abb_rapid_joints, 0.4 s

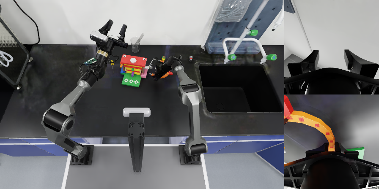R joints 9 139 -113 30 54 -68, 526 -129 55, 24 42 -88, -89 46 -3, 13. L joints -25 92 -80 3 -32 -4, 450 81 522, 81 -41 42, 45 89 0, 57. Camera -199 -12 1038, 50 -2 -87, -1 -100 2
T_ROB_R: MoveAbsJ [9.4,138.7,-112.8,29.9,53.7,-68.4], vmax, fine, tool0;
T_ROB_R: g_MoveTo 12.6;
T_ROB_L: MoveAbsJ [-24.5,91.9,-80.0,3.2,-31.6,-3.9], vmax, fine, tool0;
T_ROB_L: g_MoveTo 57.3;

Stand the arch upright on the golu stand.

T_ROB_R: MoveAbsJ [13.3,129.7,-109.1,18.5,57.9,-74.2], vmax, fine, tool0;
T_ROB_R: g_MoveTo 0.0;
T_ROB_L: g_MoveTo 57.7;
